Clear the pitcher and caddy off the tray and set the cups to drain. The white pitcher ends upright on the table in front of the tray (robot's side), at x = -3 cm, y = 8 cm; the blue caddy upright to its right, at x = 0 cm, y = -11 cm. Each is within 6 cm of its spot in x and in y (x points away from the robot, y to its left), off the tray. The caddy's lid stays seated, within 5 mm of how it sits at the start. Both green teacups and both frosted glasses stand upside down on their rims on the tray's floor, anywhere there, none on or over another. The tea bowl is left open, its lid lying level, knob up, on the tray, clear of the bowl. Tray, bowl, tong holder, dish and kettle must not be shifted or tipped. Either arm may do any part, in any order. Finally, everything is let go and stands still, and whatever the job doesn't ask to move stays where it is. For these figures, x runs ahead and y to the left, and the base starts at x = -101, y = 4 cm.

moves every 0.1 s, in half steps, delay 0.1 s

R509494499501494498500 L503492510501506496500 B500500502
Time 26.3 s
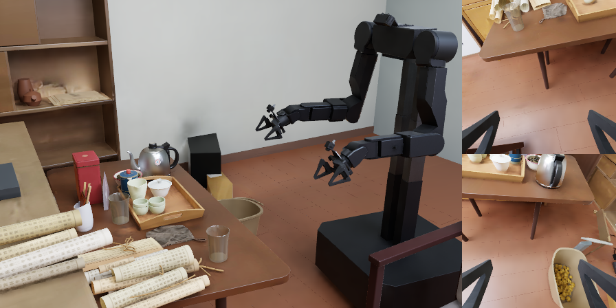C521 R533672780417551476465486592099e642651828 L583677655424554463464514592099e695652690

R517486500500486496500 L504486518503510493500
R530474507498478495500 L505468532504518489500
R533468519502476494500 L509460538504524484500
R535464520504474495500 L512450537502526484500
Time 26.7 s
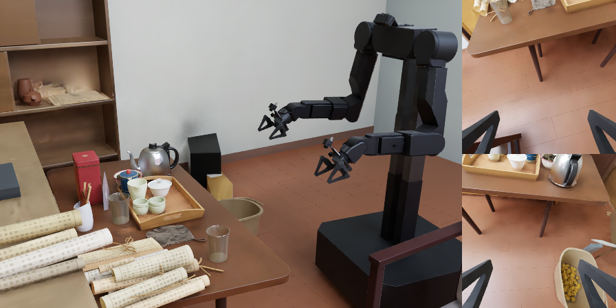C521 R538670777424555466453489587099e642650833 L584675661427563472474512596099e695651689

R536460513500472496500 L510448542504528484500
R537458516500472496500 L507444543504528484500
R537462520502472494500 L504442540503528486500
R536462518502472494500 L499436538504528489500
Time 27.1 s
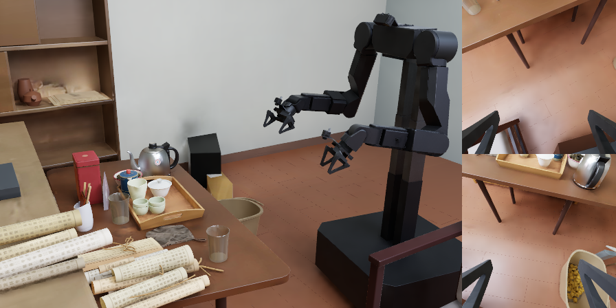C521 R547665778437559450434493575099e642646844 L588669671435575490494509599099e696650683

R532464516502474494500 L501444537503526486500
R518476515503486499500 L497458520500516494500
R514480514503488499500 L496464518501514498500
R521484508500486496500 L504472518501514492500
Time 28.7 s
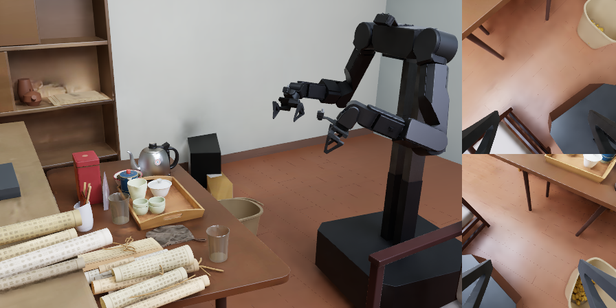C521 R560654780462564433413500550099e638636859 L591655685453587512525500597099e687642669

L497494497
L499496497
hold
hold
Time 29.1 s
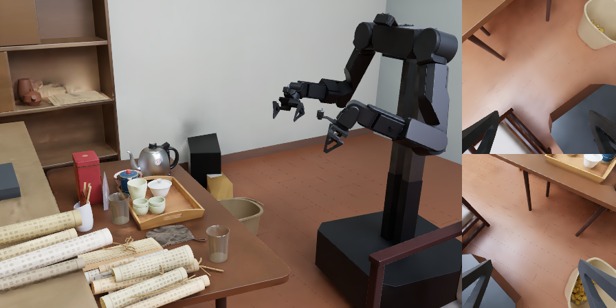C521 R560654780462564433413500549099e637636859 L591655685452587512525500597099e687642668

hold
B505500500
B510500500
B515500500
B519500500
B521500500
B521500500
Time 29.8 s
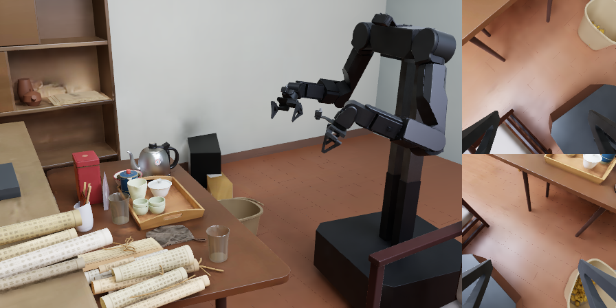C521 R557654779462564433413500549099e635636858 L588655684452587512525500597099e684642667

B521500500
B521500500
B521500500
B521500500
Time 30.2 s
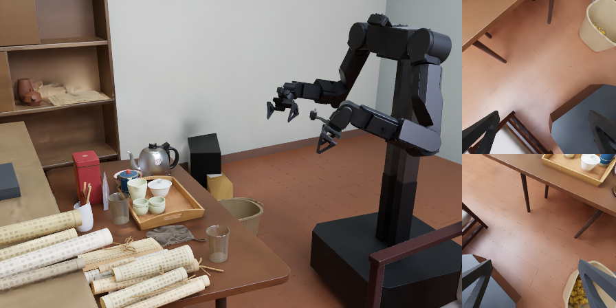C521 R552654777462564433413500549099e630636857 L583655682452587512525500597099e679642666

B521500500
B521500500
B521500500
B521500500
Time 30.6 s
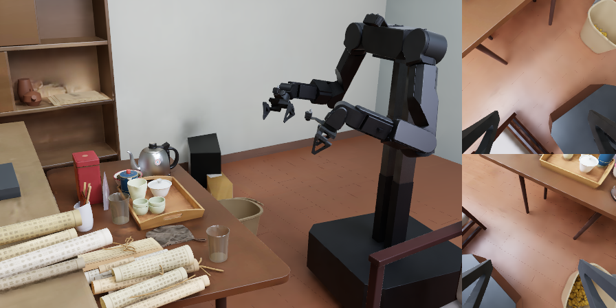C521 R547654775462564433413500549099e625636855 L578655680452587512525500597099e674642664

B521500500
B521500500
B521500500
B520500500
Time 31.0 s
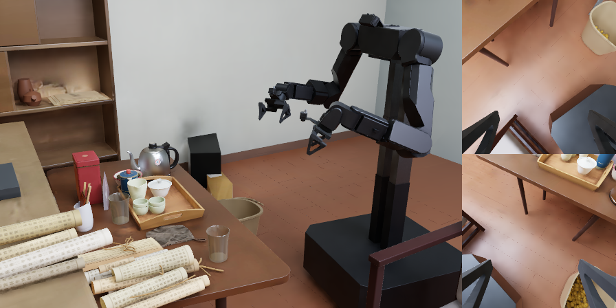C521 R542654774462564433413500549099e620636853 L573655678452587512525500597099e670642662

B520500500
B520500500
B521500500
B521500500
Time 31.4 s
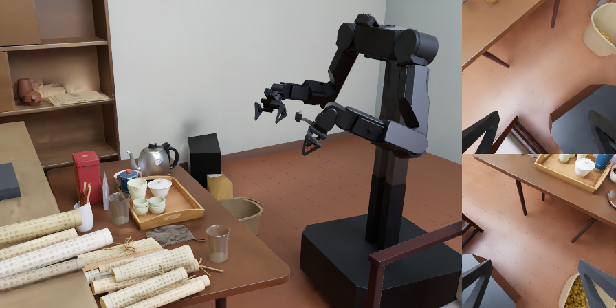C521 R538654772462564433413500549099e616636851 L569655677452587512525500597099e665642660

B521500500
B521500500
B521500500
B521500500
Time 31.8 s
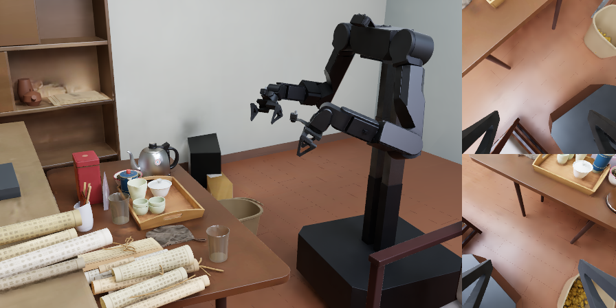C521 R533654770462564433413500549099e611636849 L564655675452587512525500597099e660642658

B521500500
B521500500
B521500500
B521500500
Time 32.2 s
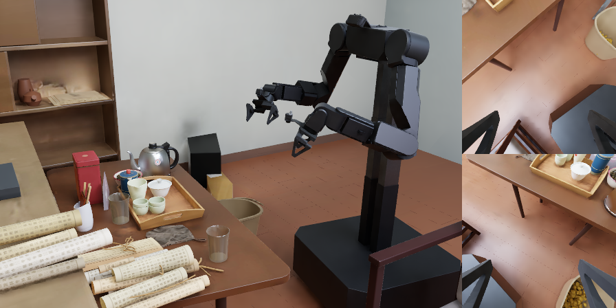C521 R528654768462564433413500549099e606636848 L559655673452587512525500597099e655642657

B521500500
B521500500
B521500500
B521500500
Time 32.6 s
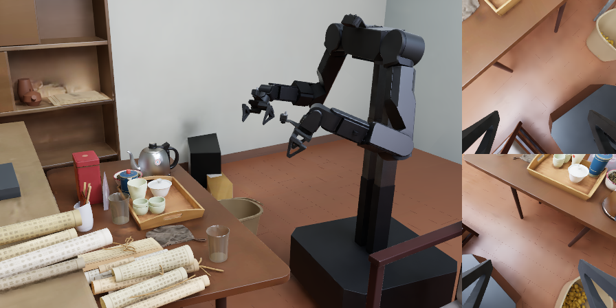C521 R523654766462564433413500549099e601636846 L554655671452587512525500597099e651642655

B521500500
B521500500
B520500500
B520500500
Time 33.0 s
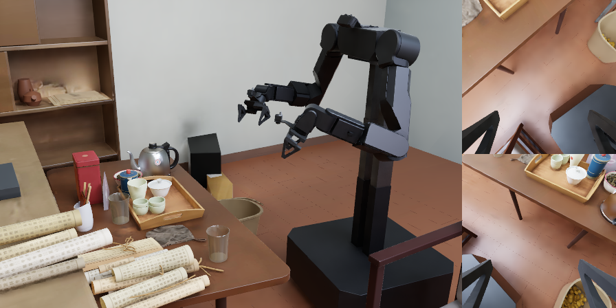C521 R519654765462564433413500549099e596636844 L550655669452587512525500597099e646642653

B520500500
B521500500
B521500500
B521500500
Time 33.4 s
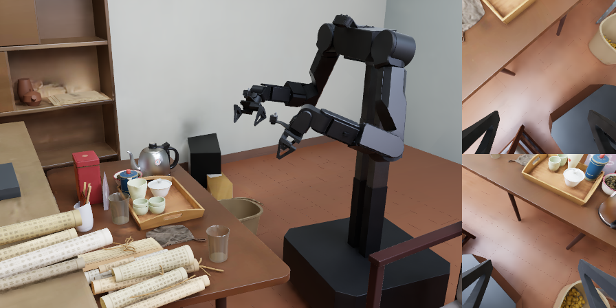C521 R514654763462564433413500549099e592636842 L545655668452587512525500597099e641642651

B521500500
B521500500
B521500500
B521500500
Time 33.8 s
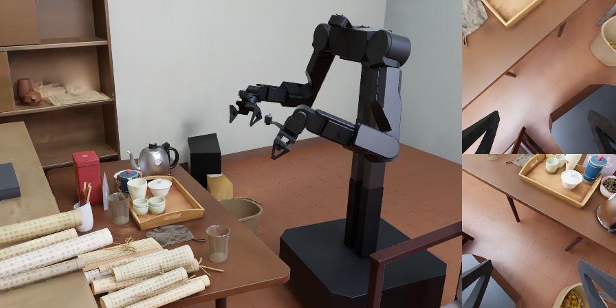C521 R509654761462564433413500549099e587636841 L540655666452587512525500597099e636642650

B521500500
B521500500
B521500500
B521500500
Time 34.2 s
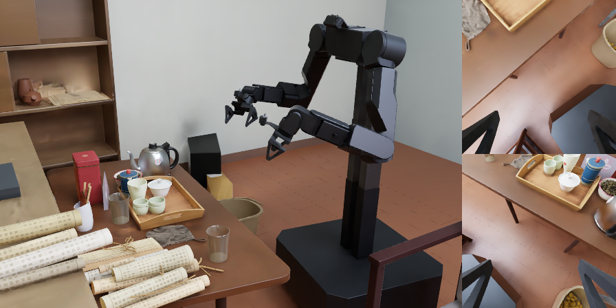C521 R504654759462564433413500549099e582636839 L535655664452587512525500597099e631642648

B521500500
B521500500
B521500500
B521500500
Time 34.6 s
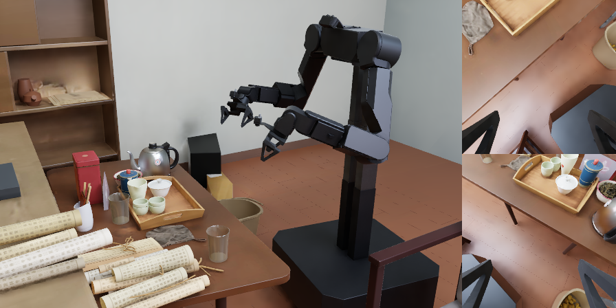C521 R499654757462564433413500549099e577636837 L530655662452587512525500597099e627642646

B521500500
B520500500
B520500500
B520500500
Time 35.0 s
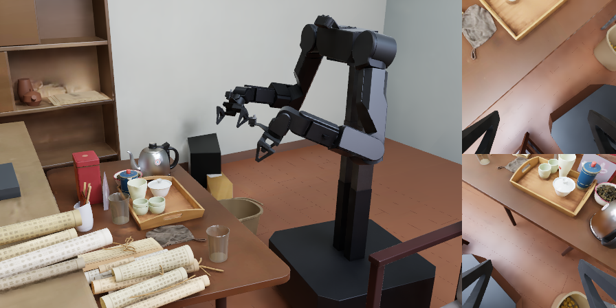C521 R495654756462564433413500549099e572636835 L526655661452587512525500597099e622642644

B521500500
B521500500
B521500500
B521500500
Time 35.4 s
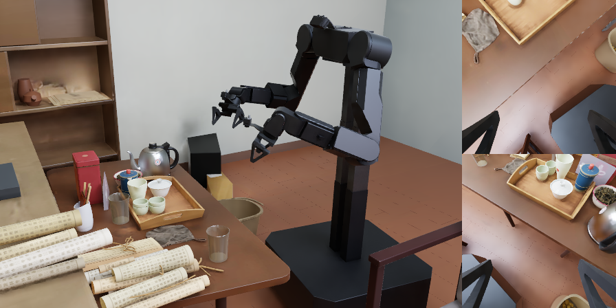C521 R490654754462564433413500549099e568636833 L521655659452587512525500597099e617642642

B521500500
B521500500
B521500500
B521500500
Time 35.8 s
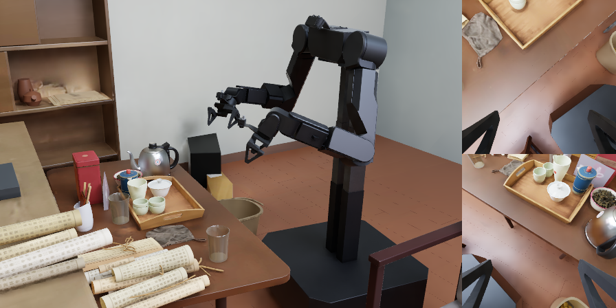C521 R485654752462564433413500549099e563636832 L516655657452587512525500597099e612642641

B521500500
B521500500
B521500500
B521500500
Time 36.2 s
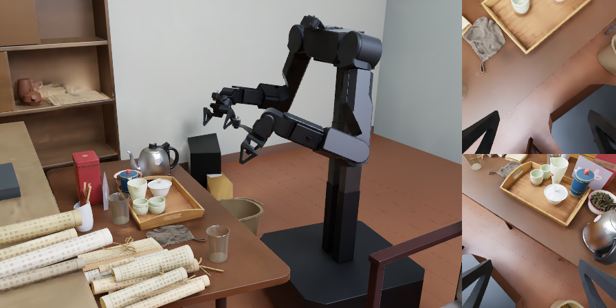C521 R480654750462564433413500549099e558636830 L511655655452587512525500597099e607642639

B521500500
B521500500
B521500500
B521500500
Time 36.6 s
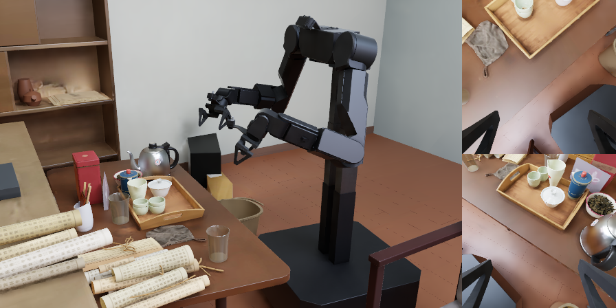C521 R476654749462564433413500549099e553636828 L506655653452587512525500597099e603642637

B520500500
B520500500
B520500500
B521500500
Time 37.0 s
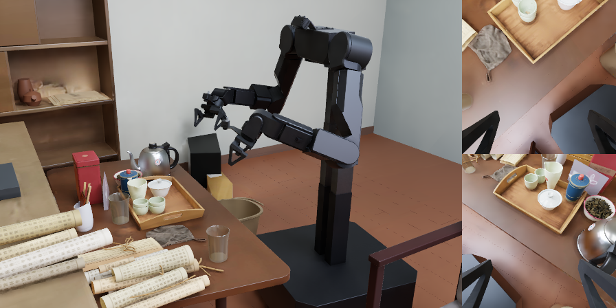C521 R471654747462564433413500549099e549636826 L502655652452587512525500597099e598642635

B521500500
B521500500
B521500500
B521500500
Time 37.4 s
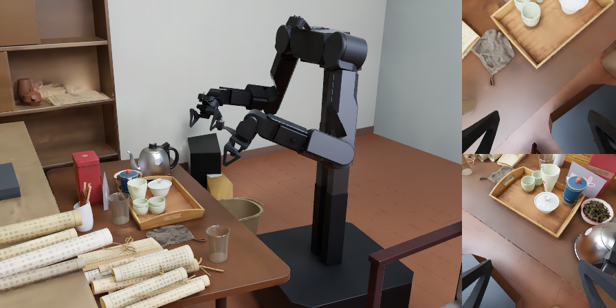C521 R466654745462564433413500549099e544636825 L497655650452587512525500597099e593642634

B521500500
B521500500
B521500500
B521500500
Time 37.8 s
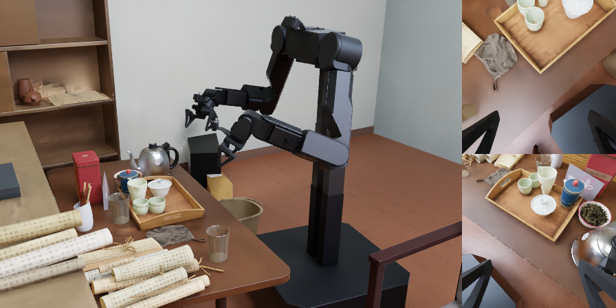C521 R461654743462564433413500549099e539636823 L492655648452587512525500597099e588642632

B521500500
B521500500
B521499500
B521499500
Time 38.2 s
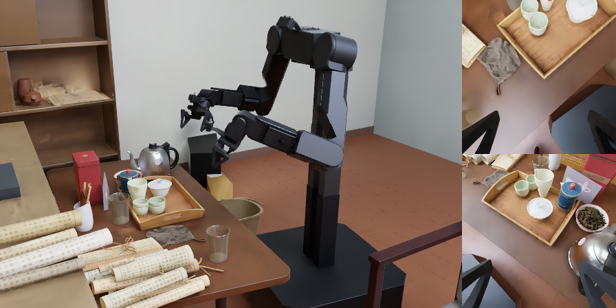C521 R456654741462564433413500549099e534636821 L487655646452587512525500597099e584642630

B521499500
B521499500
B521499500
B521499500
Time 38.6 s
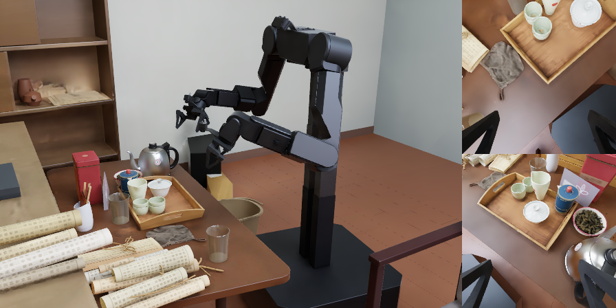C521 R452654740462564433413500549099e529636819 L483655644452587512525500597099e579642628

B521499500
B520499500
B520499500
B520499500
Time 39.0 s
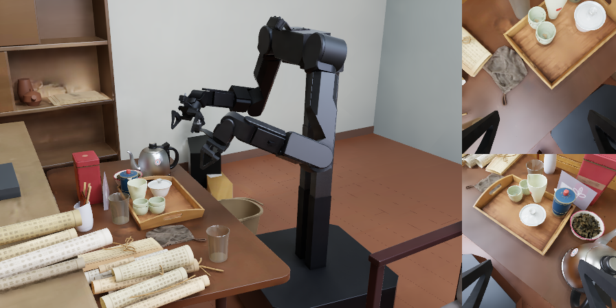C521 R447654738462564433413500549099e525636817 L478655643452587512525500597099e574642626

B521499500
B521499500
B521499500
B521499500
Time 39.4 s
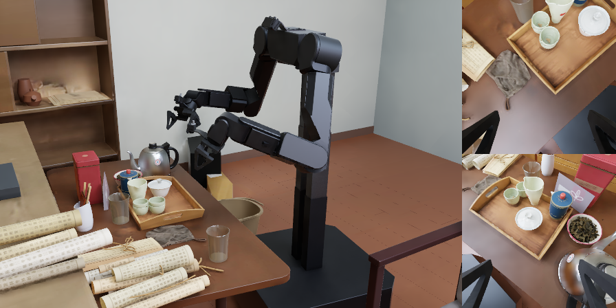C521 R442654736462564433413500549099e520636816 L473655641452587512525500597099e569642625

B521499500
B521499500
B521499500
B521499500
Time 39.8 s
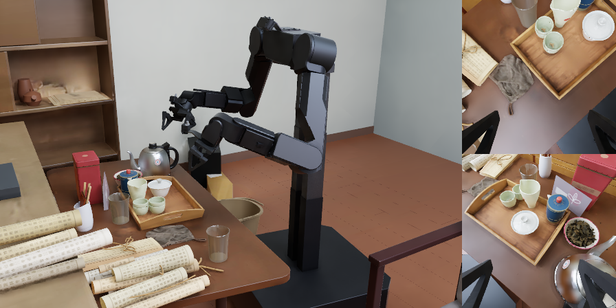C521 R437654734462564433413500549099e515636814 L468655639452587512525500597099e564642623

B521499500
B521499500
B521499500
B521499500
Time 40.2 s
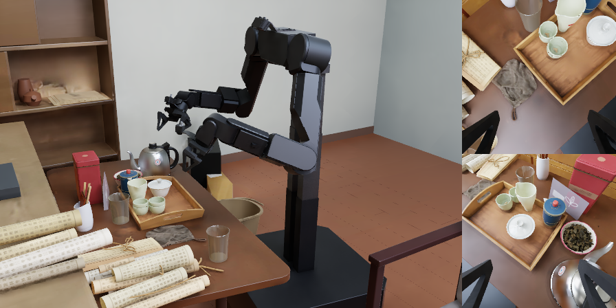C521 R433654733462564433413500549099e510636812 L463655637452587512525500597099e560642621

B521499500
B521499500
B521499500
B520499500
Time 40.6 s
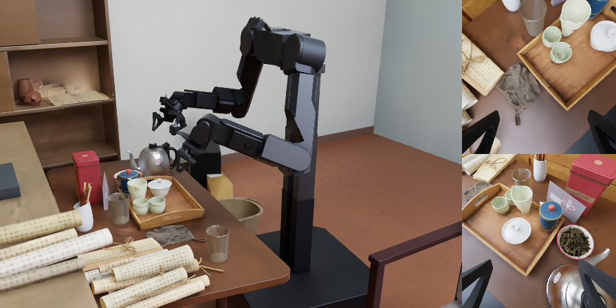C521 R428654731462564433413500549099e506636810 L459655636452587512525500597099e555642619

B520499500
B520499500
B521499500
B521499500
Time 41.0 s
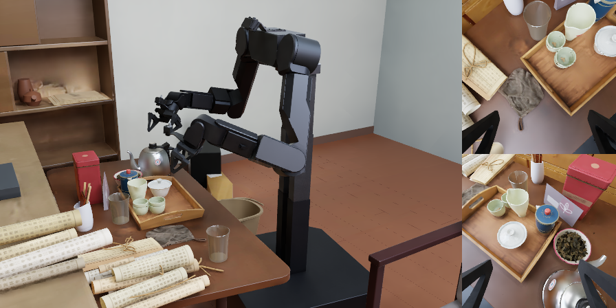C521 R423654729462564433413500549099e501636808 L454655634452587512525500597099e550642617

B521499500
B521499500
B521499500
B521499500
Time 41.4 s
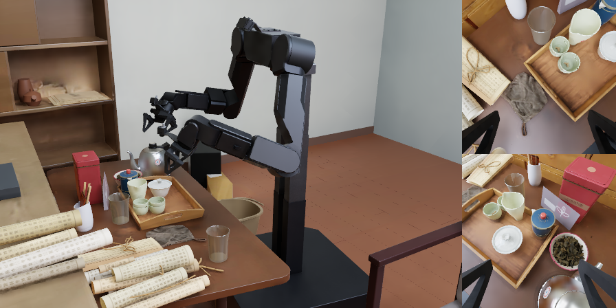C521 R418654727462564433413500549099e496636807 L449655632452587512525500597099e545642616

B521499500
B521499500
B521499500
B516499500
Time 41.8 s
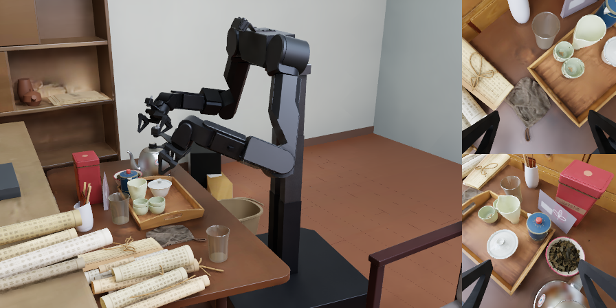C521 R413654725462564433413500549099e491636805 L444655630452587512525500597099e541642614

B511499500
B506499500
hold
hold
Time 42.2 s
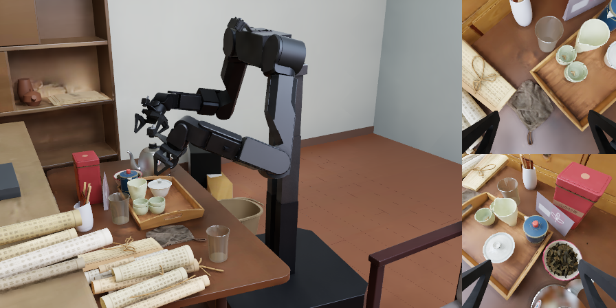C521 R411654724462564433413500549099e488636804 L442655629452587512525500597099e538642613

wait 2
R493508491499496502500 L494502511502502501500
R487518482497492501500 L486504520502506501500
R477536466497488501500 L474510541501512503500e476488485
R460540453495488502500 L463512554503516503500e463482480
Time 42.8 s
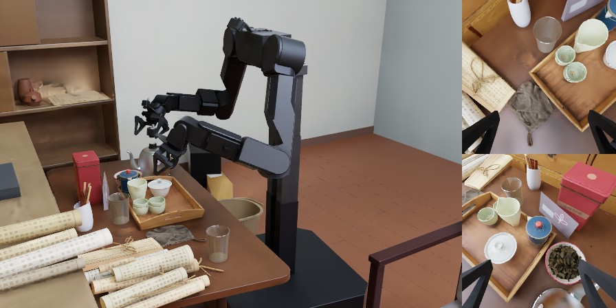C521 R411657722465563431411500545099e487636803 L440655631451586514527500596099e537642612

R469526463496492500500 L478510537500514500500
R474534456494492498500 L475512527498510499500
R473542447494486500500 L467516543499514502500
R464544442492486499500 L460516556501516503500e453488495
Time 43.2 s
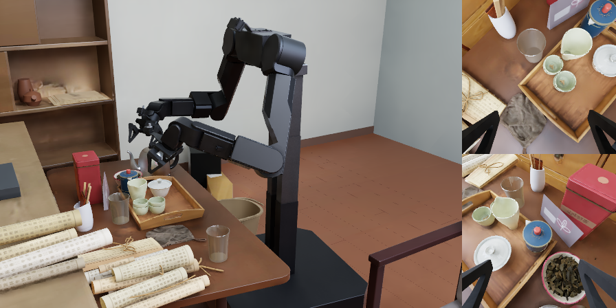C521 R405663716469561427407499538099e480636799 L435657639452585519536500593099e531640611

R470538448492486499500 L458516567504516501500e446488501
R477538457494484500500 L460518568502520501500
R481534461494484500500 L458518561502516501500
R483534466496492499500 L457518569504516501500
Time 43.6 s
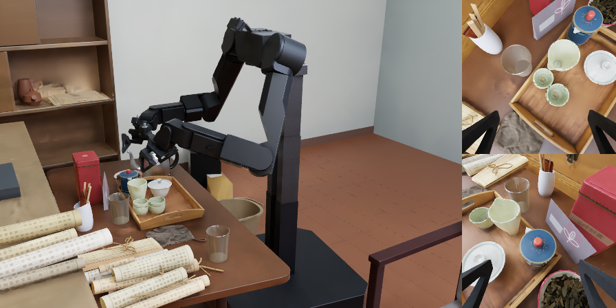C521 R401671709477557421404499527099e471636793 L428660650452584525547500588099e523638611

R489540468 L456520567503516503500
R497540467 L459522559502514501500
R498536465 L460532556502518501500
R490524469 L461534552501520503500
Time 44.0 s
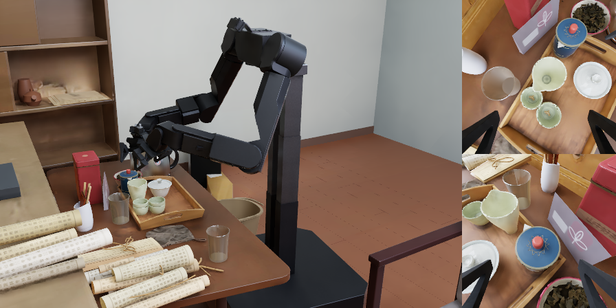C521 R400680706479557421403500525099e468636789 L421664661454582532557500583099e515638615

R491514473 L472532534500514500500
R493504478 L481532523500508500500
R494496481 L485532518
R495492479 L487530517
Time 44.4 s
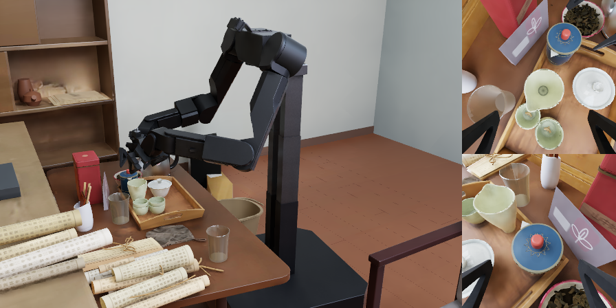C521 R399683705480557421403500525099e467636787 L417670666455582536563500578099e509636617

R495490479 L489522519
R495490479 L489514517
R495490479 L490510515
R497494484 L488510515
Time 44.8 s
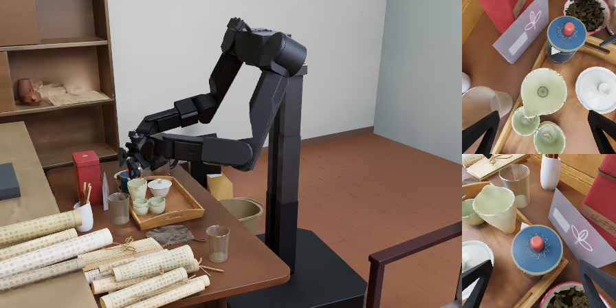C521 R399683704480557420403500525099e466636786 L416675667456582536563500578099e508637618

R498498493 L488510515
L489510517
L490510515
L492504516
